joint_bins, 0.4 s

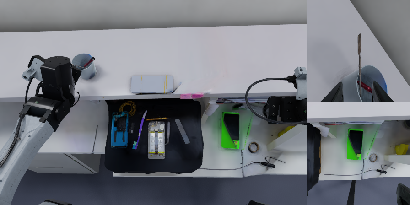R joints -13 78 98 -85 -7 -11, 275 -354 465, 45 2 -89, -1 -100 -2, 98. L joints -12 82 72 -21 -29 -61, 432 300 450, 84 32 -44, 55 -55 63, 32. Camera 13 -7 1014, 46 3 -89, 1 -100 -2

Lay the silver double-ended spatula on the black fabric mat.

128 128 128 128 128 128 255 137 151 135 146 135 133 80
